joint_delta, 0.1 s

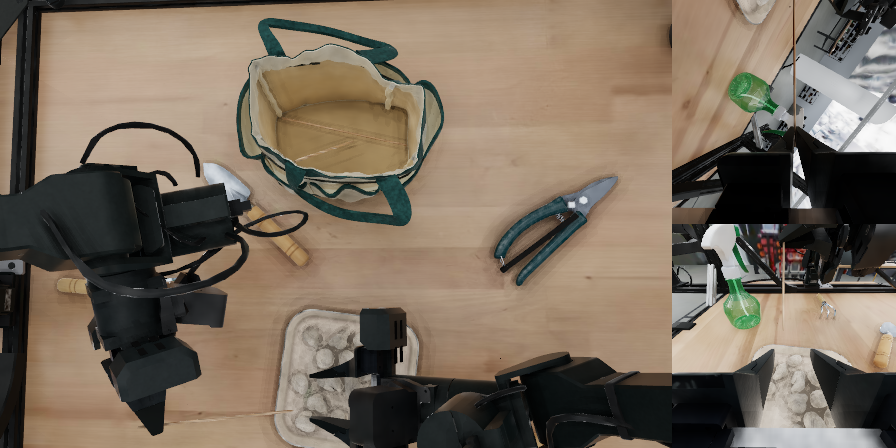R joints 15 122 57 40 14 5, -100 64 61, -1 91 -41, 100 1 1, 40. L joints 14 94 50 -63 72 -14, -109 208 155, -95 -14 -29, -17 -55 82, 1. Camera 4 -1 706, 12 8 -99, 0 -100 -8

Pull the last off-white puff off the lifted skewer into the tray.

R513456461492514510501 L500500500500500500499
